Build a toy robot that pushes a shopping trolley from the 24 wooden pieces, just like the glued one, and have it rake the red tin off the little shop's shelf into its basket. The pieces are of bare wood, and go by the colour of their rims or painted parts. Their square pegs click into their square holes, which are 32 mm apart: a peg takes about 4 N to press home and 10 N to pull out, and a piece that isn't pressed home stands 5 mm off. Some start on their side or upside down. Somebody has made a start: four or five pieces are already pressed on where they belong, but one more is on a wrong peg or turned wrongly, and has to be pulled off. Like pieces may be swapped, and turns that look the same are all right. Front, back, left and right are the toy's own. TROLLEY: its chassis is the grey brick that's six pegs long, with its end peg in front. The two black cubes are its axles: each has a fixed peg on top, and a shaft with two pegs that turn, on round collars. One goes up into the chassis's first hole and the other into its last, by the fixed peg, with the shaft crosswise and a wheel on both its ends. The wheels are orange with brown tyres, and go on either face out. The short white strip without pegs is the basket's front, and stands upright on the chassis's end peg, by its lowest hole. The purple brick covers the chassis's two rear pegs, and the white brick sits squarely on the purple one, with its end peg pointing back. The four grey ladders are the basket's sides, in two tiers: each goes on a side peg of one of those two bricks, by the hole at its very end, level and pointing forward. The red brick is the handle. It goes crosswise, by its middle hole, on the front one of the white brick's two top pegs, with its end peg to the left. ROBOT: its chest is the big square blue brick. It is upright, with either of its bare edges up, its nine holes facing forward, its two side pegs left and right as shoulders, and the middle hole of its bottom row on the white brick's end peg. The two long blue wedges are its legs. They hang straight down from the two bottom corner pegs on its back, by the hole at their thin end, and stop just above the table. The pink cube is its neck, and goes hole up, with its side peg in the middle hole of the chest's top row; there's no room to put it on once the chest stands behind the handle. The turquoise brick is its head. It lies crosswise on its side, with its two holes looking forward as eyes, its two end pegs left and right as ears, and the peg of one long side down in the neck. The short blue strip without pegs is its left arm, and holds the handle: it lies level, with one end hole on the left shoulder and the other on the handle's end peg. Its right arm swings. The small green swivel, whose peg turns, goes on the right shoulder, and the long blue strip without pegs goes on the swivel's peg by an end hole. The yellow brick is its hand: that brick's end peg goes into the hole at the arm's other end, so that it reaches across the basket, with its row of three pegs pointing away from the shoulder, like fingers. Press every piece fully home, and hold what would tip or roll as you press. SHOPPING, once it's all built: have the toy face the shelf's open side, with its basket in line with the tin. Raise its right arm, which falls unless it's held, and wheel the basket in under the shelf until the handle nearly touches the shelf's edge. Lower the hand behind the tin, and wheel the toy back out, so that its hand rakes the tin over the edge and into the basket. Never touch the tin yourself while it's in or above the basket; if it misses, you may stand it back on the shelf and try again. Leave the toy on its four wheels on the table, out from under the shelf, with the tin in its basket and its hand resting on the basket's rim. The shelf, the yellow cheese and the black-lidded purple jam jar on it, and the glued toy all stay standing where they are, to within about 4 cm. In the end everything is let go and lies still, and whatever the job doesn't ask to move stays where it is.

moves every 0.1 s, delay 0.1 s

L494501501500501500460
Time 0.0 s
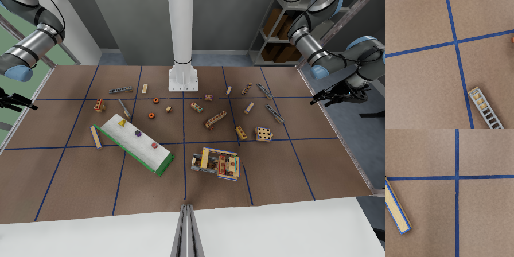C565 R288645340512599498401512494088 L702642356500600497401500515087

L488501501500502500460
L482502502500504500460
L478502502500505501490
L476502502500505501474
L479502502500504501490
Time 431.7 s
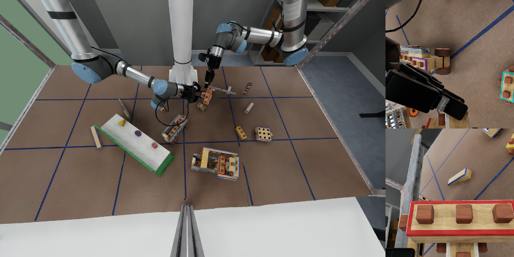C565 R526657388579552532478574436031 L530647390477574437540566563032

L500504496
L500504496
L500504496
L500504496
L500504496
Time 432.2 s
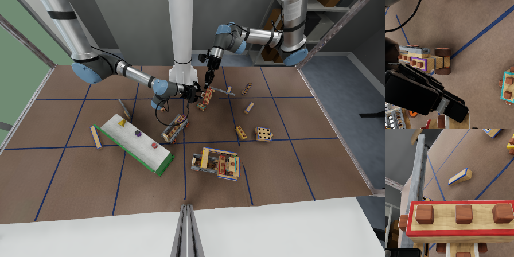C565 R526657388579552532478574436031 L530648390477574437540566563032

L500504496500501499490
L500503497
L500502498
L500502498
L501501498
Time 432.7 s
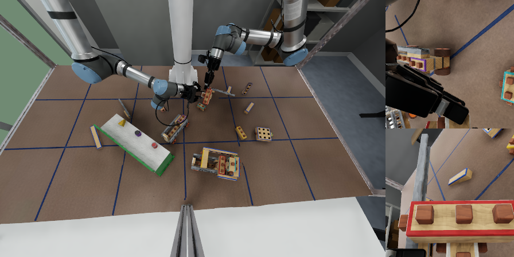C565 R526657388579552532478574436031 L530648389477574437541566563032

L501501498
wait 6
L500500500
L501501499
L502501499
L502502498
L502501498
L501501499
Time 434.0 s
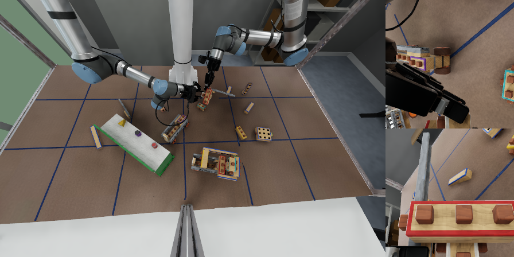C565 R526657388579552532478574436031 L530649388477574437541566563032

L500502499
L500502499
L500503499
L499503498
L499503498
L499503498
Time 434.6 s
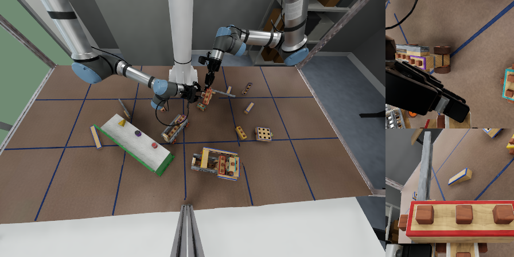C565 R526657388579552532478573436031 L530649387477574437541566563032

L499503498
L499503498
R501498501 L499502499
R501498501 L500500500
R501497501
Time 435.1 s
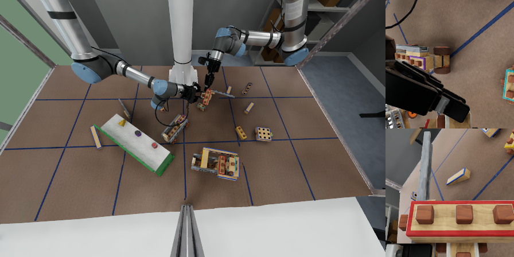C565 R526658387579552532477573436031 L530650387477574437541566563032

R502497501
R502497501
R502497501 L500499501
R502497501 L501498502
R501497501 L501498502
R501498501 L501498502
R501498501
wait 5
L499500500
L499499501501500501490
L499499502
L499498502501501502490
L499498502
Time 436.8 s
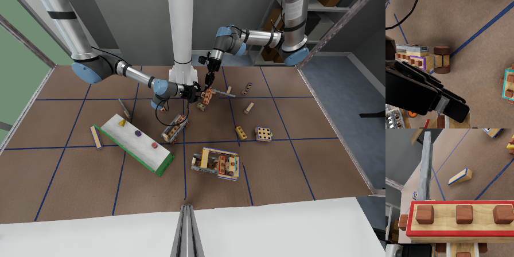C565 R526657388579552532478574436031 L530649388477574437541566563032

L499499502
L499500501
L499501500
L499502499
L499503498
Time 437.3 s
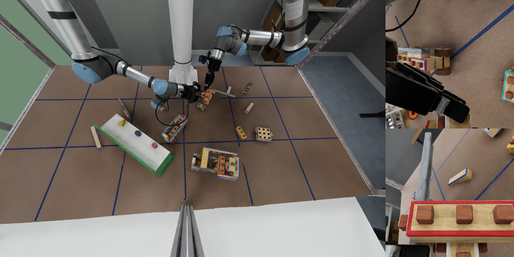C565 R526657388579552532478574436031 L530649388475574438541566563032

L499503498
L499504498
L499504498
L499504498
L499503498
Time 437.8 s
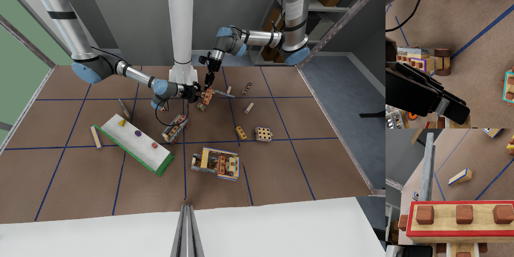C565 R526657388579552532478574436031 L530649387475574438541566563032

L499502499
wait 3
L499502499
L499502499
L499502498
L499503498
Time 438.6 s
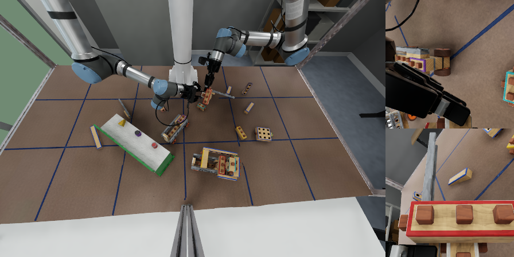C565 R526657388579552532478574436031 L530650387475574438541566563032

L499503498
L499503498
L499503498
L499503498
L499503498
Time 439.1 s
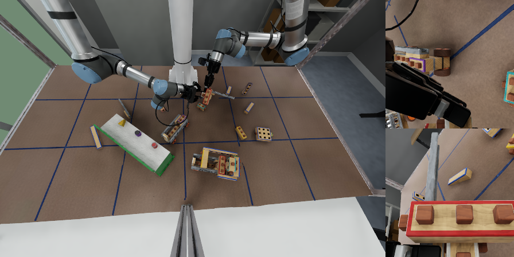C565 R526657388579552532478574436031 L530651386475574438541566563032

L499503498
L499503498
L499503498
L499502498
R501498500 L500501498
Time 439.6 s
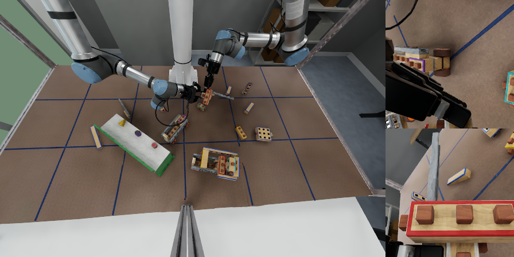C565 R526658387579552532477573436031 L529652386475574438541566563032

R501498501 L500501499
R502497501
R502497502
R502497502
R502497502
R502497502
R502497502 L500500500500500500514
R502497502 L500500500500500500510
R502497502 L500500500500500500510
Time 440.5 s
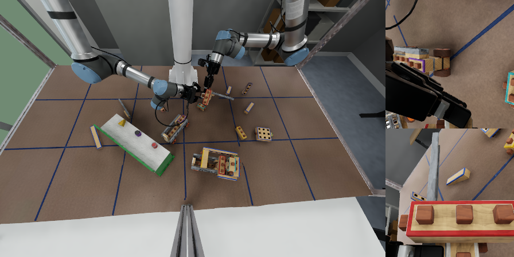C565 R526658387579552532477573436031 L529652385475574438541566563032

R502497502 L500500500500500500510
R501498501 L500500500500500500507
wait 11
L502496504
L503491507
L504487510
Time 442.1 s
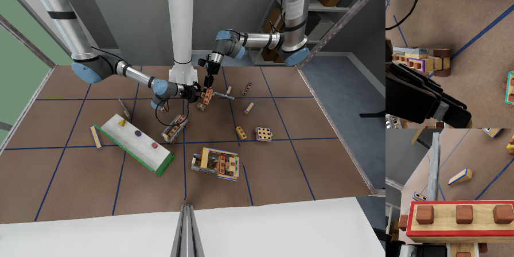C565 R526657388579552532478574436031 L529652386475575438541566563042

L505484512500499500500
L506482514501498501500
L506482515502498501500
L506481515502497501500
L506483513502497501500
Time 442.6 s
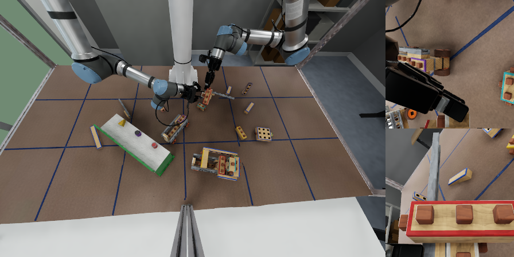C565 R526657388579552532478574436031 L531647390475575439539565564042

L505482512505493504500
L504481510509488506500
L503484508509488506500
L501484506512485508500
L500484503513483510500
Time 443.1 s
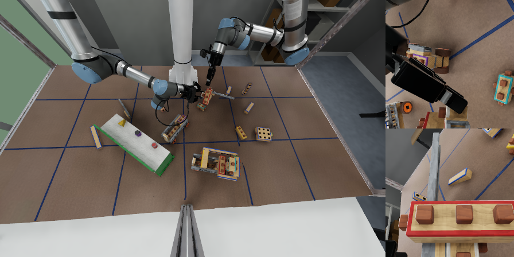C565 R526657388579552532478574436031 L532642393477578442530562572042

R498497495500503499490 L499486500513483510500
R495493491500507499490 L499487499512484509500
R493490487499510498490 L499489498511486508500
R490487484499512497490 L498490497510487507500
R492490487499510498490 L499493498508490505500
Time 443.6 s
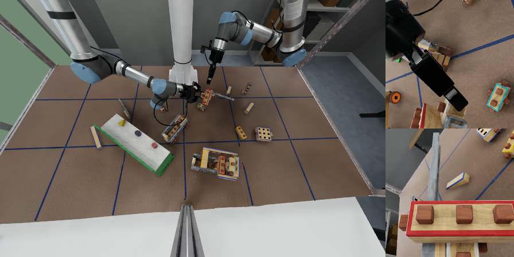C565 R525656385581551527475574437031 L532638393479583449512554583042

R491490486499512497490 L498493497508490506500
R491489486499514497490 L498493496509489506500
R490488485498516496490 L497492495510488507500
R492490488499514497490 L497493495509489506500
R491489487498515497490 L497493494510488507537
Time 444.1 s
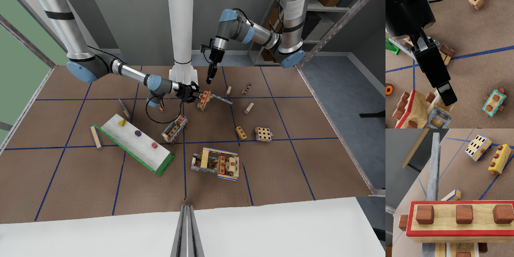C565 R522652380586549515468573440031 L531636391479586454499547588042

R491489486498517497490 L496492493510487507537
R491489485498518497490 L496493493511486507537
R490488484498520496490 L496493492512485508537
R490487483498521496490 L495493491513484509522
R490488485498520496490 L496493491512485508506
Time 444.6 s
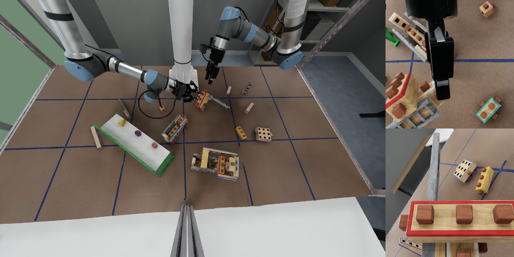C565 R520649376589546497460573445031 L530634389478589461483536592079

R490487484498521496490 L495493490512484509500
R489487484498521495490 L495492489513484509500
R490488485498520496490 L495493489512485508500
R489488484498520496490 L494493488513484508500
R489488483498521496490 L494493488513484508500
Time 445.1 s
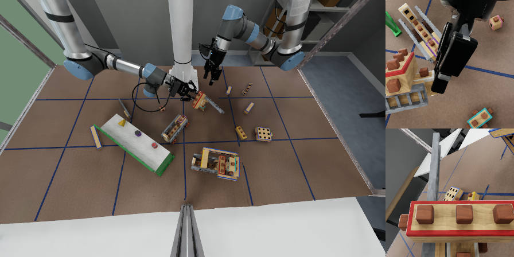C565 R517646370588542477452574453031 L529632386476592469465522591079

R489488484498520496490 L494493488512484508500
R489488483498520496490 L494493488512485508500
R488487483498520496490 L494493488512485508500
R488487483498520496490 L493493488512485508500
R490490486499516497490 L495495490509488507500
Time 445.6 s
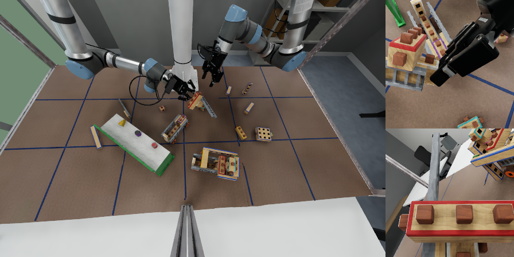C565 R513642364582538456446575463031 L527629382472593477448505585079

R490490486499514497490 L495495490509489506500
R490489486499513497490 L495495491508489506500
R489488484499513497490 L495495490509489506500
R488488484499514497490 L494494490509489506500
R491491487499510498490 L493493487511486508500
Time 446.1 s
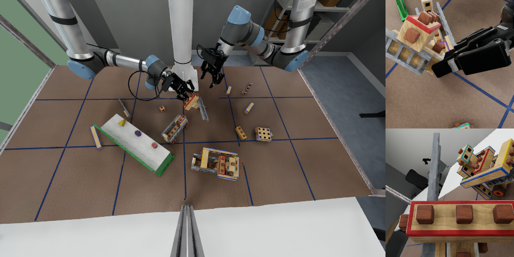C565 R511639360576535445443576470031 L525628379469593482440495580079

R493494492499507499490 L492492485513484509500
R496496496500504499490 L493493486511485508500
R498498499 L492492485512484509500
L492492484513484509500
L492492486512486508500
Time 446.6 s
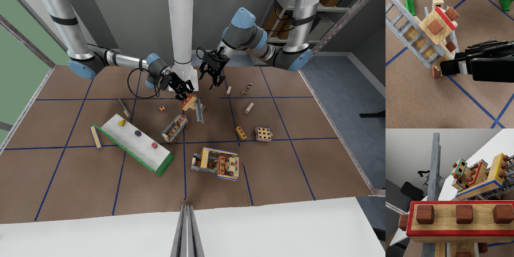C565 R509637358573534441442577473031 L523626375464592488429481568079

L492492484512485509500
L491491483513484509500
L492492484512485508500
L492491484512485508500
L492491485511486508500
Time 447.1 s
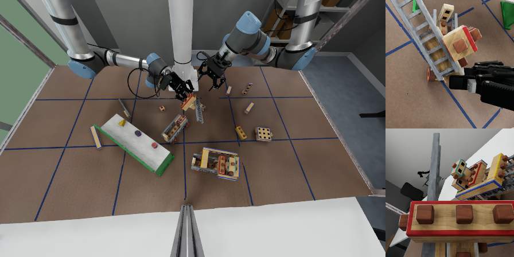C565 R509637358573534441442577473031 L521624370457590493422466552079

L492491485511486508500
L493493487509488507500
L494493488508489506500
L494493489508490505500
L495493489507491505500
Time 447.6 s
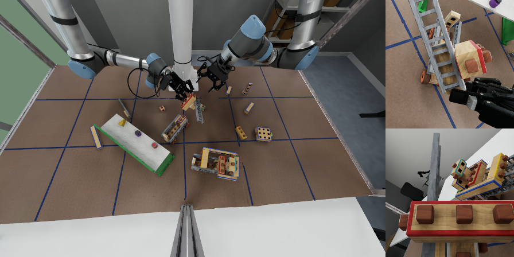C565 R509637358573534441442577473031 L519621366451587496418456538079

L495494490507492505500
L495494491506492504500
L496495491506493504500
L496496494504495503500
L497496494504496503500
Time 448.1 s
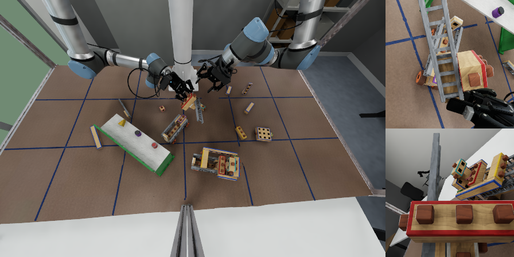C565 R509637358573534441442577473031 L517620364448585498418450528079

L497496495503496502500
L497496495503496502500
L497496495503496502500
L497496495503496502500
L498496496503497502500
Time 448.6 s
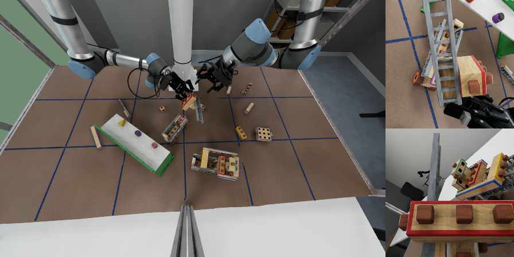C565 R509637358573534441442577473031 L517619362446584498418448523079

L498497496503497502500
L498497496502498502500
L498497496502498501500
L498497497502498501500
L498497497502498501500
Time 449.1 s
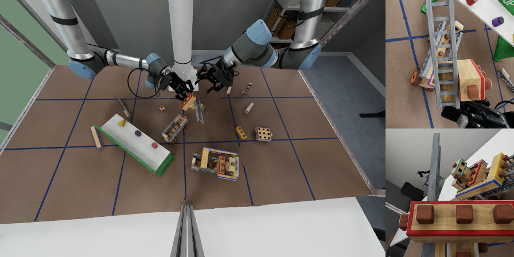C565 R509637358573534441442577473031 L516618361445583499418446519079

L498497497502497501500
L498497497502497502500
L498497497502497502500
L498497497502498502500
L498498497502498501500
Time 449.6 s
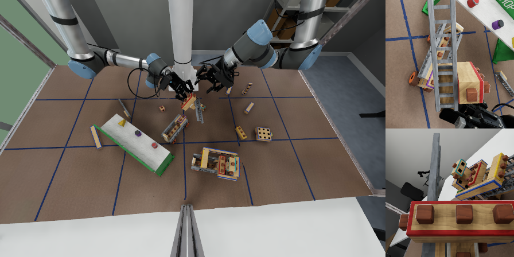C565 R509637358573534441442577473031 L516617360443582499418444516079

L498498497
L499499498
L499499499
hold
hold
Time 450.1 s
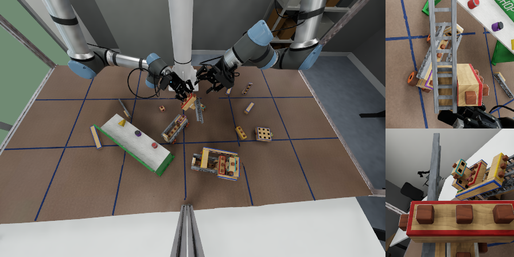C565 R509637358573534441442577473031 L515617359443582499419444514079

hold
L497503495
L495506491
L493508488501499500500
L492509487
L493508489
L492508491
L492509493
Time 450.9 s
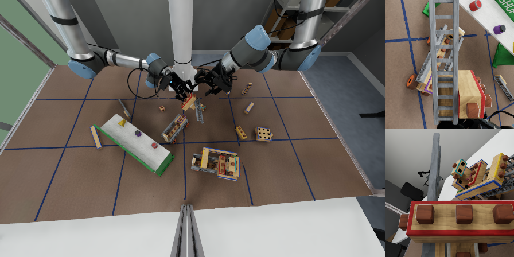C565 R509637358573534441442577473031 L513619356443582500418444513079

L492509495
L492510497
L493510497
L493509497
L494508498
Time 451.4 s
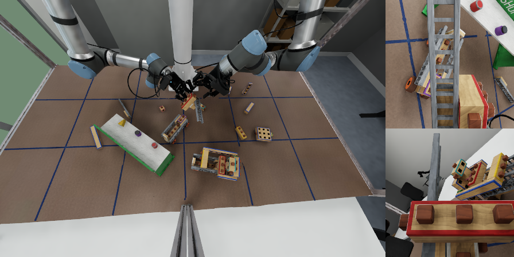C565 R509637358573534441442577473031 L511622355443582500418444512079

L495507499
L495507499
L495506500
L495506500
L496506500
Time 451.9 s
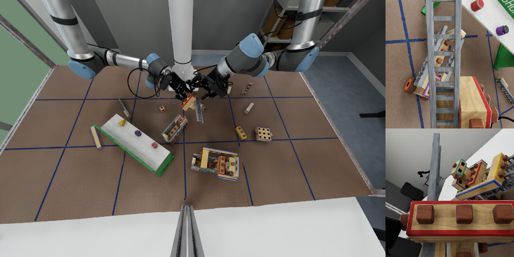C565 R509637358573534441442577473031 L510624354443582500418444512079

L496505500
L496505500
L497504500
L497504500
L497504500
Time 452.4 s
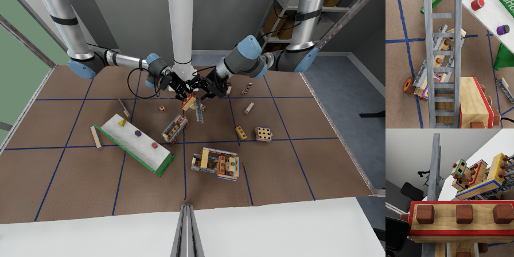C565 R509637358573534441442577473031 L509625354443582500418444512079

L497504500
L497504500
L497504500
L497504500
L497504500
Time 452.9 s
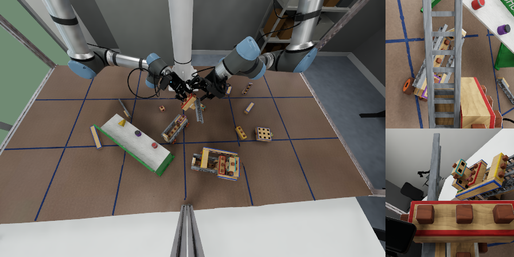C565 R509637358573534441442577473031 L508626354443582500418444512079

L497504500
L497504500
L497503500
L498502500
L499501500500500500460
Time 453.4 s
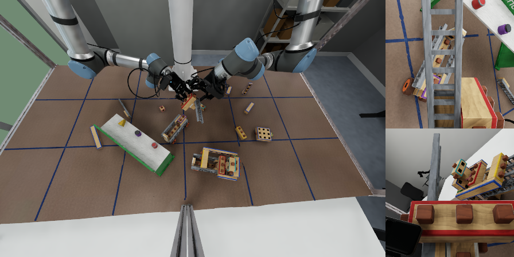C565 R509637358573534441442577473031 L508627354443582500418444512079

L499501500500500500460
L499500500500500500460
hold
L500500500500500500460
L502499500500500500460
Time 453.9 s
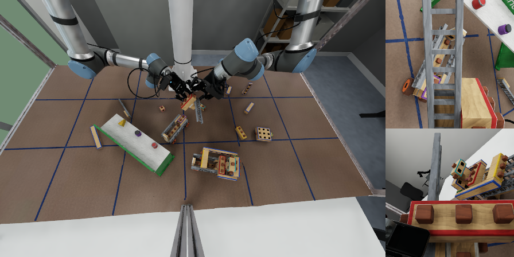C565 R509637358573534441442577473031 L507627354443582500418444512063

L502499500500500500460
L502499500
L502499500
L502499500
L502499500
L502499500
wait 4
R499500500500500501514
R499500500500500501511
R499500500500500501511
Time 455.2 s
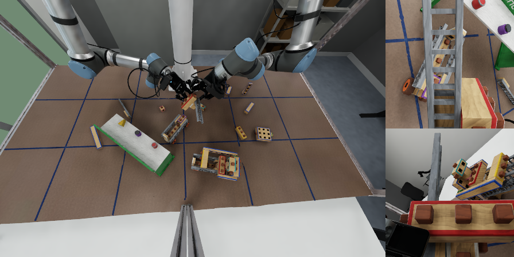C565 R509637358573534441442577473031 L508627354443582500418444512063

R499500499500500500511
R499501499500500500510
hold
hold
hold
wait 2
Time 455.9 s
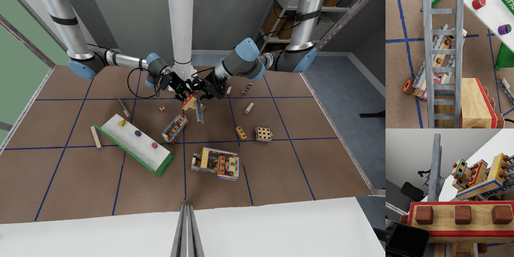C565 R509637358573534441442577473042 L508627354443582500418444512063

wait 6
R496497504
R492495507
R488493510
R485493513
R483493514500499502500
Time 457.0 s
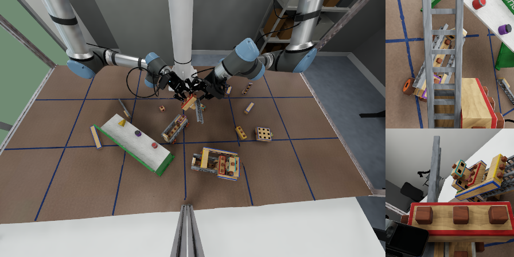C565 R506636360573534441442577473042 L508627354443582500418444512063

R482493515
R481493515500498503500
R481493515500498503500
R483494514500498503500
R482497513501498504500
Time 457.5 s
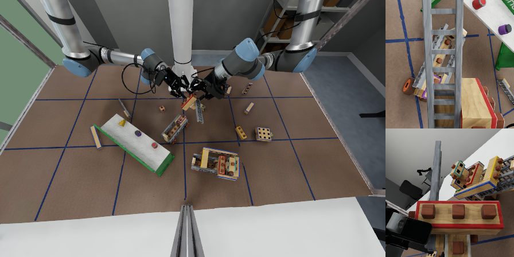C565 R501634363573536442441576472042 L508627354443582500418444512063

R481499512501497505500
R479501511501497506500
R478503511501497507500
R478504510501496507500
R478504510501496507500
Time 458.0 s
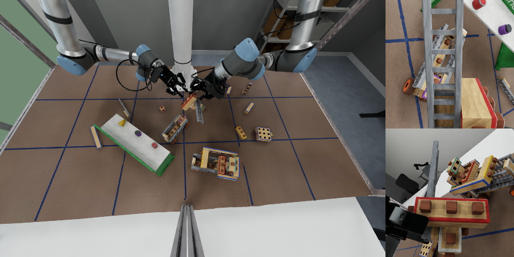C565 R495634366572540444437572471042 L508627354443582500418444512063

R477504510501496507500
R479503508501497507500
R479504507501497507500
R479505506501497506500
R478506506501497506500
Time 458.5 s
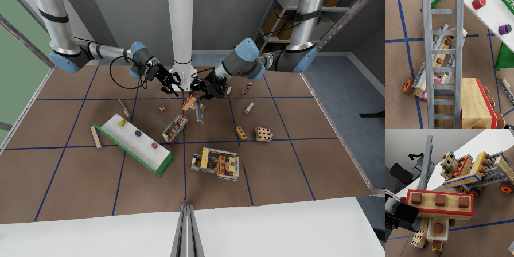C565 R489636369571546447433568470042 L508627354443582500418444512063

R477506506501497506500
R477506506501497507500
R477507506501497507500
R477507506501497507500
R479506506501497506500
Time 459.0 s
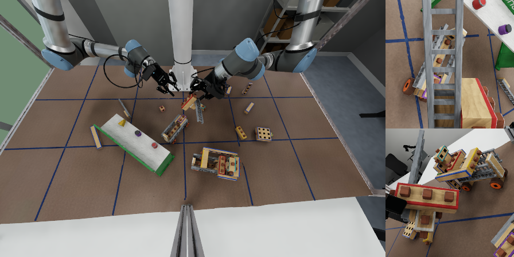C565 R482638371569552450430564469042 L508627354443582500418444512063

R479507506501497506500
R479507505501497506500
R478507505501497506500
R477508505501497506500
R477508505501497506500
